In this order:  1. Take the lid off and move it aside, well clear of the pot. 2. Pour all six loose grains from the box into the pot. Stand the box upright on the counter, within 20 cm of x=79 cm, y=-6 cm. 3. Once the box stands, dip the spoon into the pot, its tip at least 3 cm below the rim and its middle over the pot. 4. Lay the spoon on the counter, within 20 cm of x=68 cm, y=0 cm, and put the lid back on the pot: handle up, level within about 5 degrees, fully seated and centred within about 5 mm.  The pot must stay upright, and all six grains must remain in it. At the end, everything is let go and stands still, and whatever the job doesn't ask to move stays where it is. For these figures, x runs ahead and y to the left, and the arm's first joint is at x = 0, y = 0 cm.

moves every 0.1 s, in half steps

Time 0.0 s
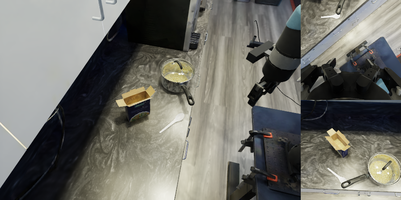C552 R589637361501600501581499558085

R485504525500500500460
R468508549500502500460
R443514587500504500460
R431518608500504500465
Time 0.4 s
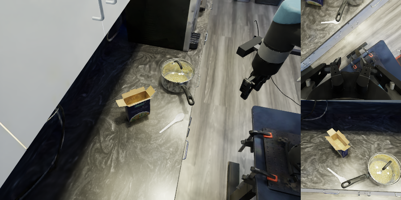C552 R582639371501600501582499557051

R421524626500504500479
R418528628498504501491
R417532631
R417532631498504501500
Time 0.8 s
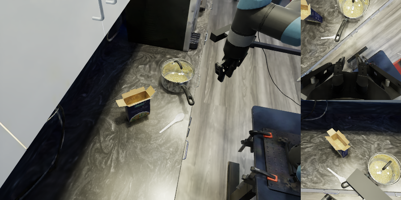C552 R567643394500600501583500555036

R419536630499504498500
R418538628499506498500
R420544627
R420548627500506500500
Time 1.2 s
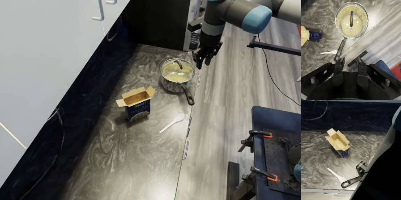C552 R552650418500600500585499553036

R420556624
R422562623498506501500
R433564608
R443564594500504500500
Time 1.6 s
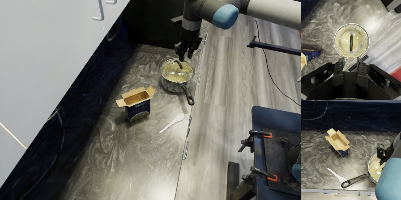C552 R538660439500600500586500550036

R460556566
R470548549499504498500
R487528523
R496514512
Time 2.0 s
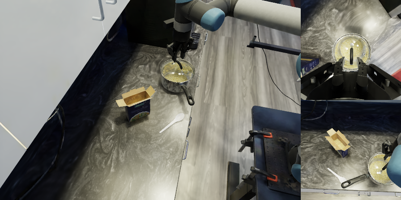C552 R533667447500600500587500549036

R501506502
R503506501
R503504501
R503504501
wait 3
R502520499
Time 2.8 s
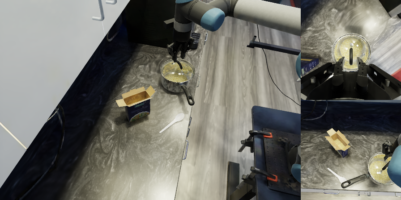C552 R533668447500600500587500549036

R503538498500496500500
R502546499
R502542499
R500526500
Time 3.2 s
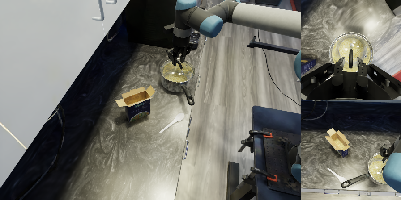C552 R534674447500600500586500550036

R502514499
R500504500500500500464
R500502500500500500464
R500502500500500500464
